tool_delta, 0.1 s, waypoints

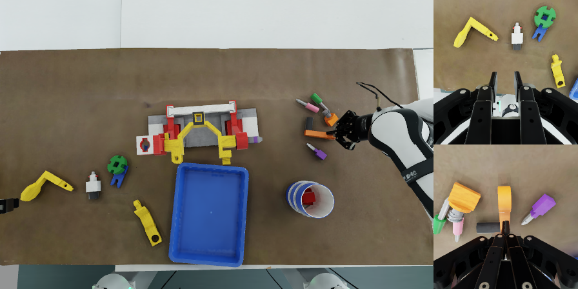R 388 795 132, -39 92 2, -15 -4 -99, 0. L -483 549 -73, 0 100 0, 100 0 9, 25. Camera 858, 0 99 12, 100 0 0

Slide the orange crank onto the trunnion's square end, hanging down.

R494498500501497497500 L500500500500500499499
